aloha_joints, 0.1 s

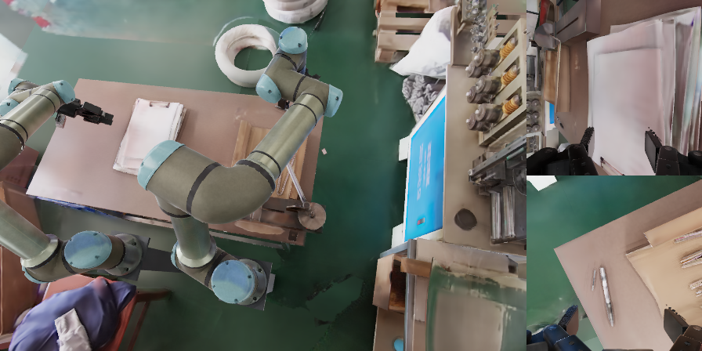R joints 71 -68 89 -114 -87 -84, 653 -303 173, 7 3 -100, -91 41 -5, 88. L joints 116 -64 97 -94 -138 38, 487 406 134, 3 -81 -58, -2 58 -81, 55. Camera 40 -428 1130, 30 17 -94, 20 -97 -11
[2.028, -1.116, 1.698, -1.640, -2.414, 0.672, 0.62, 1.242, -1.194, 1.549, -1.996, -1.516, -1.459, 1.00]

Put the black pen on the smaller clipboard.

[2.028, -1.116, 1.698, -1.640, -2.414, 0.672, 0.63, 1.311, -1.037, 1.487, -2.046, -1.564, -1.565, 1.00]
